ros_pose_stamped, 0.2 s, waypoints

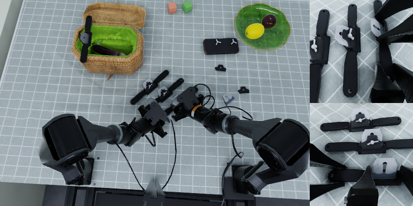R 274 -52 24, 51 45 -73, 66 -75 0, 54. L 214 11 14, 47 -51 -72, -73 -68 0, 24. Camera -4 32 878, 30 1 -95, 5 -100 0
right_pose: {position: {x: 0.2736, y: -0.0516, z: 0.0240}, orientation: {x: -0.869, y: -0.332, z: -0.343, w: 0.128}}
right_gripper: {position: 0.0539}
left_pose: {position: {x: 0.2138, y: 0.0113, z: 0.0137}, orientation: {x: 0.849, y: -0.372, z: 0.345, w: 0.150}}
left_gripper: {position: 0.0237}

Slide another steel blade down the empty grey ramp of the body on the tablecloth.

right_pose: {position: {x: 0.2726, y: -0.0515, z: 0.0283}, orientation: {x: -0.866, y: -0.333, z: -0.350, w: 0.132}}
right_gripper: {position: 0.0588}
left_pose: {position: {x: 0.2129, y: 0.0123, z: 0.0119}, orientation: {x: 0.850, y: -0.374, z: 0.340, w: 0.147}}
left_gripper: {position: 0.0004}
